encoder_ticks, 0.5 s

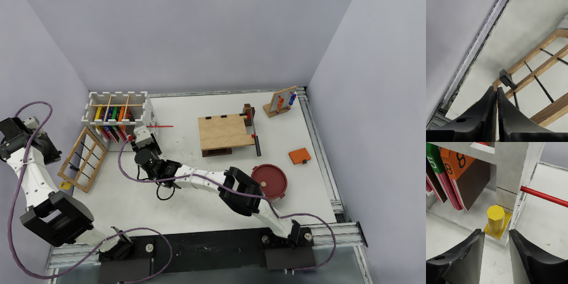R joints 64 134 108 12 42 8, 377 225 185, 91 37 -18, 38 -93 1, 27. L joints 37 95 92 -55 3 4, 313 539 219, 44 29 -85, 54 -84 0, 0. Camera -99 -21 995, 49 -3 -87, -7 -100 -1
2780,3578,3271,2190,2524,2143,27,2471,3129,3093,1420,2083,2092,0

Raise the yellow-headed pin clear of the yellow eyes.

2780,3578,3271,2190,2524,2143,28,2475,3123,3085,1400,2082,2094,0
